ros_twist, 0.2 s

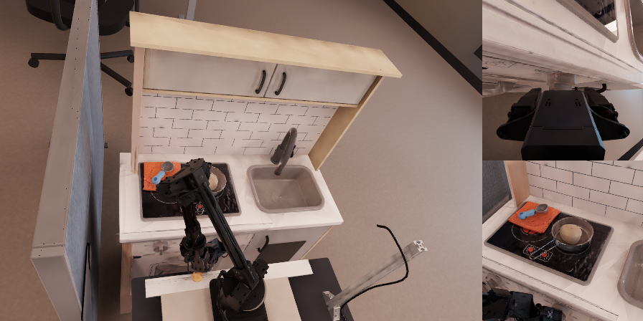R 160 -21 -46, 52 -58 -63, 1 -73 68, 56. Camera -207 237 764, 61 -33 -72, -20 -94 27

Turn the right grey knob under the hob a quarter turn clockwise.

twist: {linear: {x: 0.038, y: -0.036, z: -0.047}, angular: {x: 0.00, y: 0.01, z: 0.00}}
gripper: {position: 0.056}
